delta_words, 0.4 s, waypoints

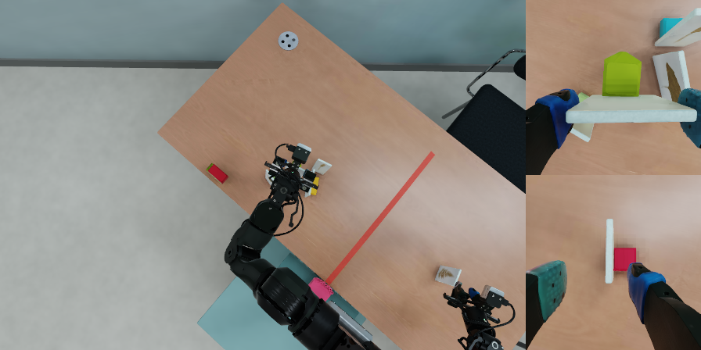R 603 1103 -156, 24 76 61, 90 6 -43, 36. L 102 1082 205, 23 86 45, 90 -1 -43, 60. Camera 1277, 0 99 17, 100 0 0

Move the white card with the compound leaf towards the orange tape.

R right 0 tipaway 0 open 1 L right 80 up 12 near 63 cw 17 close 40
